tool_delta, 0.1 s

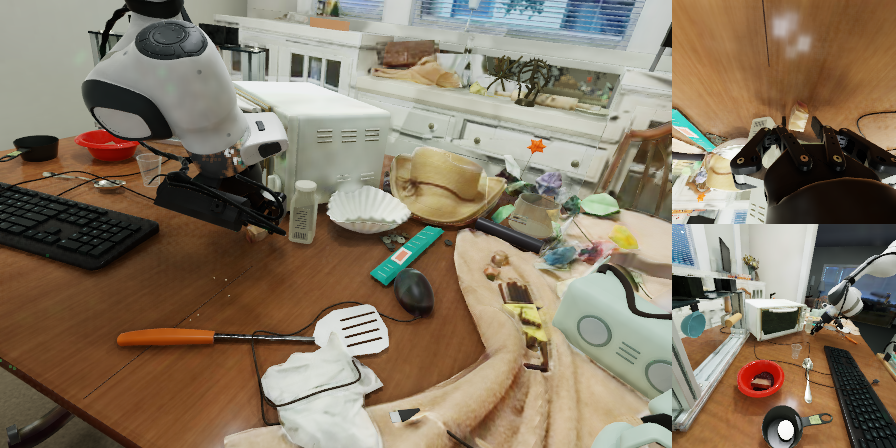R -99 327 618, 21 86 46, -91 -1 42, 50. Camera 352, 5 45 89, 99 -11 0

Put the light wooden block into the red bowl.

R502498504500501499488
